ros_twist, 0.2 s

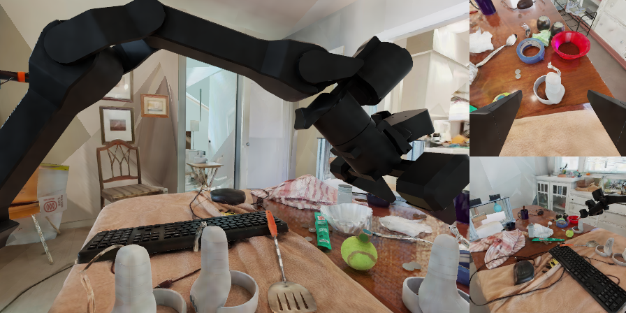R 490 -342 168, 60 -41 -69, -57 -82 -1, 86. Camera 92 -412 256, 66 75 -8, 75 -66 3

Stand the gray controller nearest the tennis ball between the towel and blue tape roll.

twist: {linear: {x: -0.008, y: 0.006, z: 0.023}, angular: {x: 0.00, y: 0.00, z: 0.00}}
gripper: {position: 0.086}
